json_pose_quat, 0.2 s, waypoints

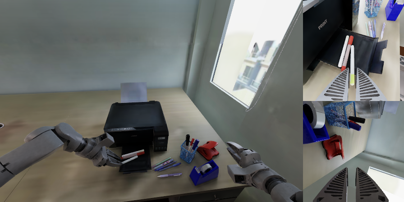R 459 -370 166, 92 -6 -38, 38 21 90, 24. L 448 197 58, 24 -49 -84, -89 -45 0, 19. Base. Camera 46 28 675, 86 -1 -51, -1 -100 0
{"right": {"position": [0.459, -0.370, 0.166], "rotation": [0.450, 0.534, 0.636, 0.329], "gripper": 0.024}, "left": {"position": [0.448, 0.197, 0.058], "rotation": [0.150, 0.816, -0.504, 0.239], "gripper": 0.019}, "base": [0.000, 0.000, 0.000]}

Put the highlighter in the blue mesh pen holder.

{"right": {"position": [0.459, -0.370, 0.165]}, "left": {"position": [0.448, 0.196, 0.053]}}
